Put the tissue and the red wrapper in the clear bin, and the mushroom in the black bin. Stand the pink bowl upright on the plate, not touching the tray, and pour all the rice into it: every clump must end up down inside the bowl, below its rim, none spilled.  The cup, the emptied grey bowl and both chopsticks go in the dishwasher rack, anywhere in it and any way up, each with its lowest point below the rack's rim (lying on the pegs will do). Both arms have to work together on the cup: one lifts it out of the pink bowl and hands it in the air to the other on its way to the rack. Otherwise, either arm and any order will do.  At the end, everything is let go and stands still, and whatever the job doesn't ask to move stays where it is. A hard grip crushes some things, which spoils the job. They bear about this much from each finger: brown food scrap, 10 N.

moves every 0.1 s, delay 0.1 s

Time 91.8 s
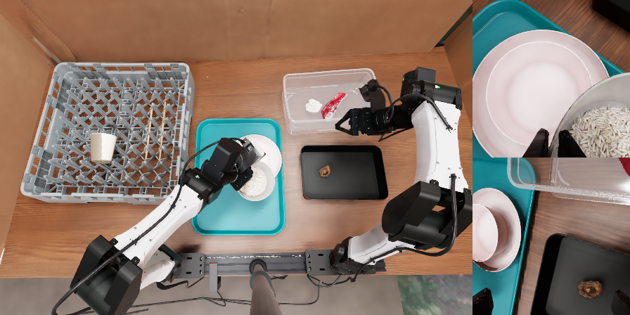C571 R571677330450584522587546520068 L503692310545577545563509423008

L493480550513515519492
L492482550514515521492
L489484550514514522492
L488486549514512523492
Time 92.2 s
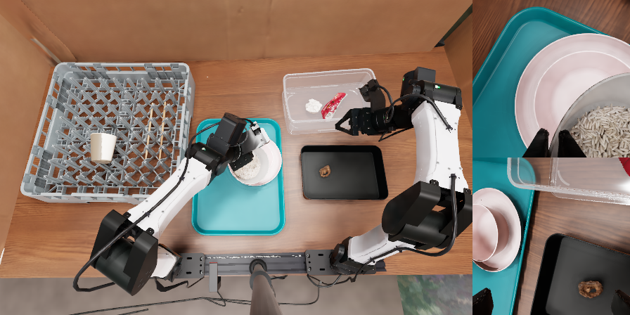C571 R571677330450584522587546520068 L503690323536582545548525416008

L487486545514511522492
L488487537512508518492
L487487532510507515492
L488488529509505513492
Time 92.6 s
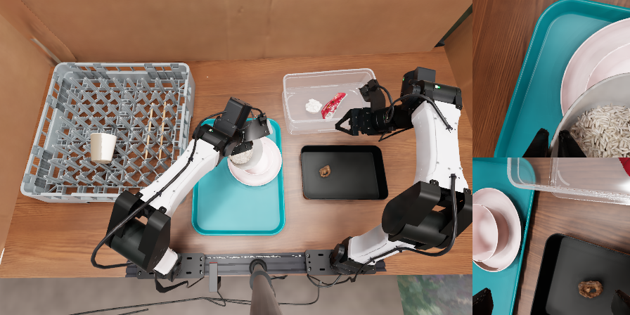C571 R571677330450584522587546520068 L501690333526584548531540414008

L489488527508504512492
L490489524507503510492
L491489522506503509492
L491489521506502508492
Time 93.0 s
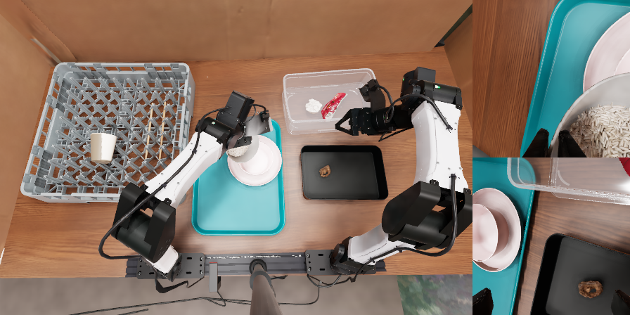C571 R571677330450584522587546520068 L500689338521584551523546414008

L491489520506502507492
L491489520506501507492
L491489519505501506492
L492489516505500505492
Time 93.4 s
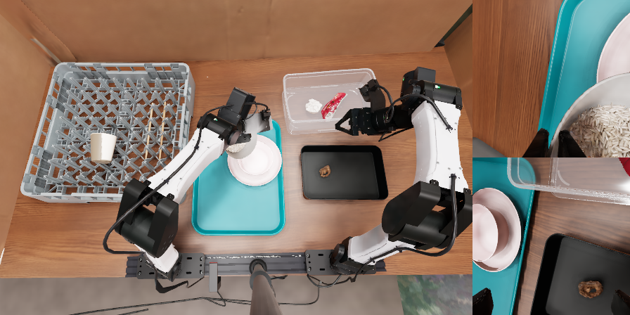C571 R571677330450584522587546520068 L500689341518583552517550415008

L492489513504499504492
L492490512503499503492
L493490511503499502492
L494490511503499501492
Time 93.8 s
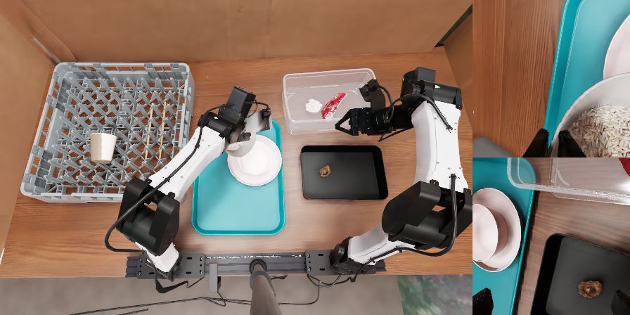C571 R571677330450584522587546520068 L499689342516583553515551415008

L494490511503499501492
L494490511503499501492
L494490511503499501492
L494490510503499501492
L494490510503499501492
L495491508502499501492
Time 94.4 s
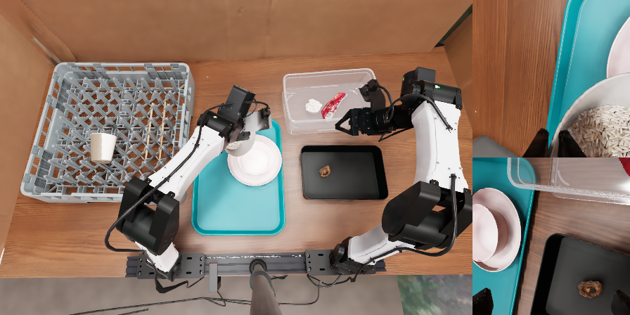C571 R571677330450584522587546520068 L499689343516583554514552416008

L497492508
L497492507
L496494507
L496494506
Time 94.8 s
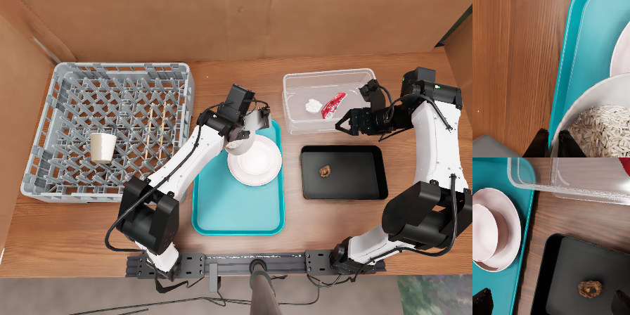C571 R571677330450584522587546520068 L499688343516583554514552416008

L496494506
L496494506
L496494506
L496494506
L497495505
L498497504
L499499502
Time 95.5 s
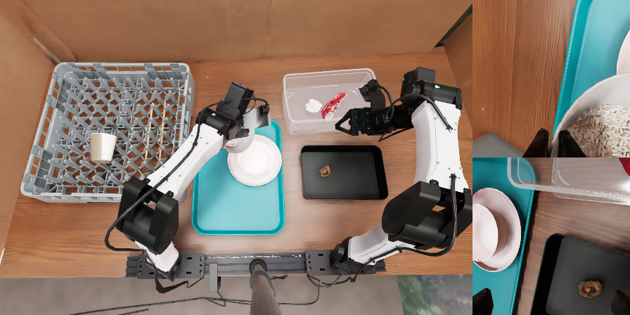C571 R571677330450584522587546520068 L498687344515582555515553416008

hold
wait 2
L501499499504499505492
L503498497508499509492
L506498494512500514492
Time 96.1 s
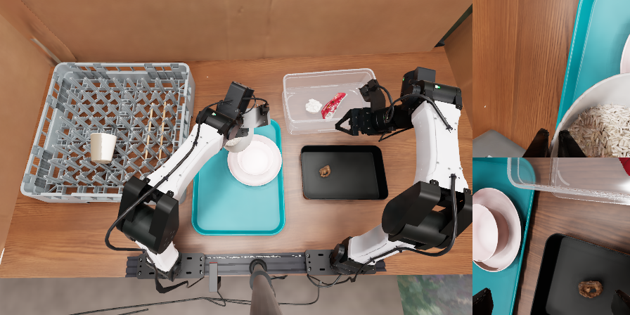C571 R571677330450584522587546520068 L497687345513581557515555418008

L510500488514501518492
L508502484514500521492
L505499485516499522492
L502497487517498521492
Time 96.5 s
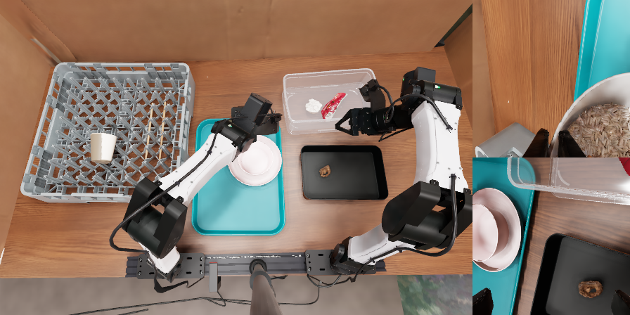C571 R571677330450584522587546520068 L503687343502574567503567426008

L499497487515498520492
L498497487513497518492
L498497489512497517492
L499498489512498516492
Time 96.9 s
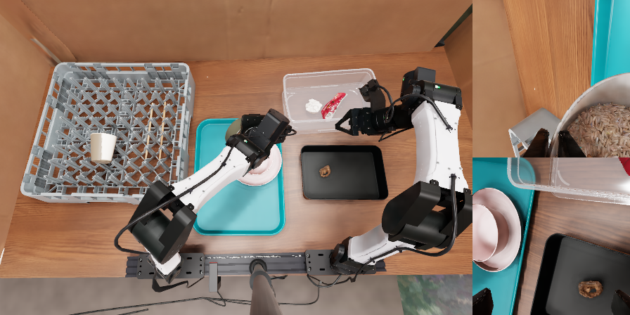C571 R571677330450584522587546520068 L506686341491562578491577437008

L499502488511498516492
L499506487509498517492
L500507487509498517492
L501506487509498517492
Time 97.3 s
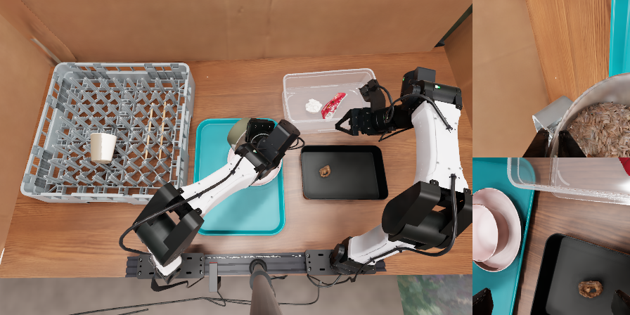C571 R571677330450584522587546520068 L508684339484550585481583447008

L500506486509498517492
L500505486509498517492
L499505485509498517492
L500504485509498518492
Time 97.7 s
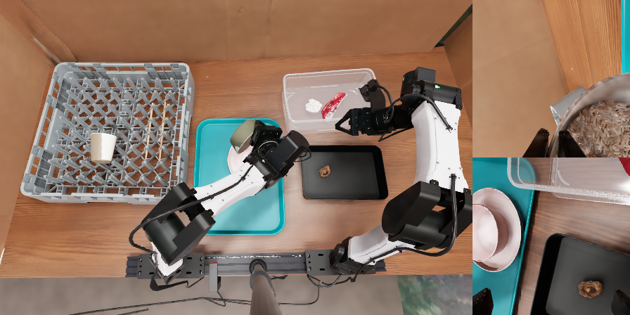C571 R571677330450584522587546520068 L512684337478539590472585456008

L500505485508498518492
L500506484508498519492
L499506484507498519492
L496508486504498517492
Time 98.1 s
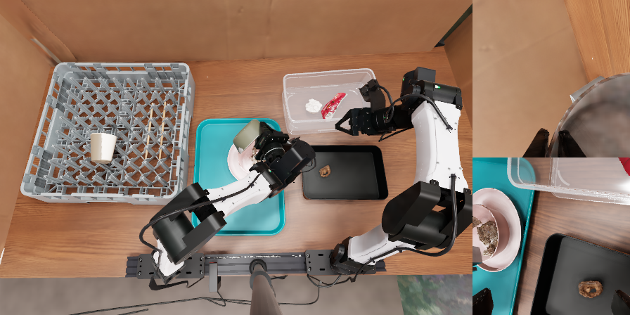C571 R571677330450584522587546520068 L515683335474525593463587467008

L496509486503498517492
L497507487504498515492
L499509486503499515492
L499511485501499517492
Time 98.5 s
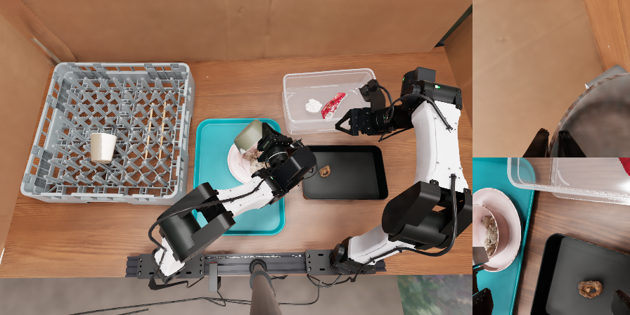C571 R571677330450584522587546520068 L516682334472516595458587473008

L499511485501499518492
L498511487500499515492
L496513489497500515492
L496513490496500512492
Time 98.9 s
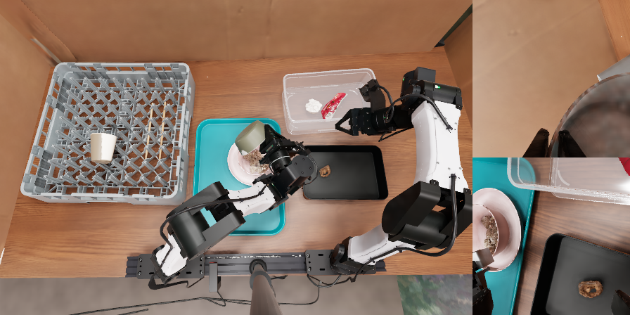C571 R571677330450584522587546520068 L517681333470507595452585478008

L497511491497500507492
L498510492497500505492
L498510492498501504492
L499508492
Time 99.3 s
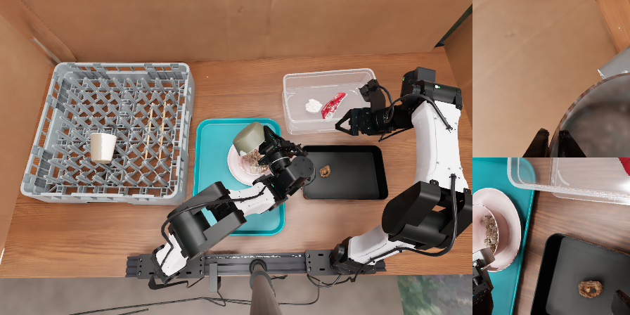C571 R571677330450584522587546520068 L516682332469507595445580476008

L499508492
L499510492498501503492
L499510492498501502492
L499507494
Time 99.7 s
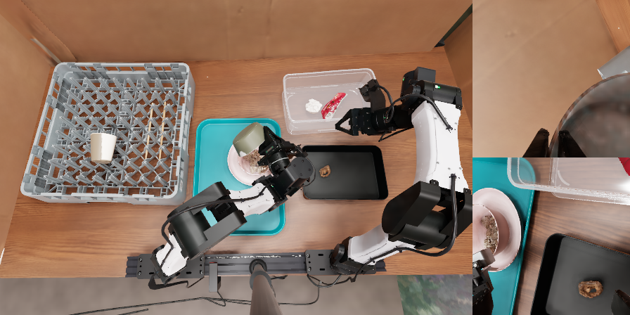C571 R571677330450584522587546520068 L516682332469507595445580476008

L499506495
L499505495
L499505495
L499505495
L499505495
L499505495
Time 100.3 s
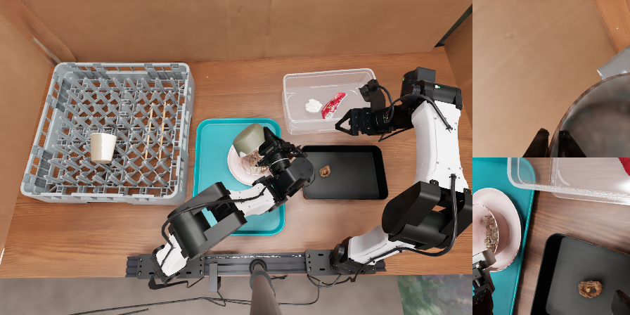C571 R571677330450584522587546520068 L516683331469507595444579475008

L499504496
L499501497
hold
hold
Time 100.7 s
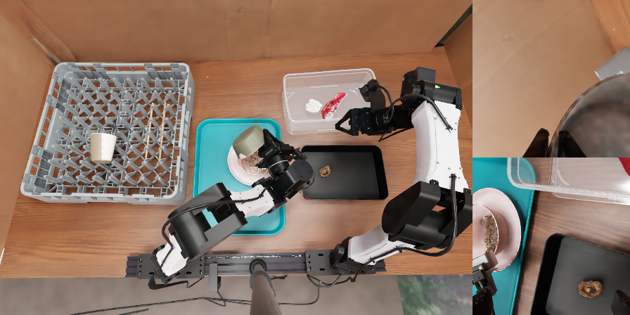C571 R571677330450584522587546520068 L516684330469508595444579475008

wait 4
L500498500
L495493502500498495492
L490489503498497490492
L484476506500495479492
L484460511504493465492
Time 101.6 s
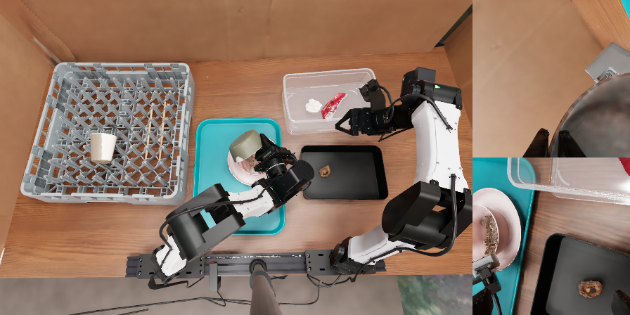C571 R571677330450584522587546520068 L513689328467514593437571468008

L481455518506491458492
L479459519506491456492
L476467519504491457492
L475472518502492460492
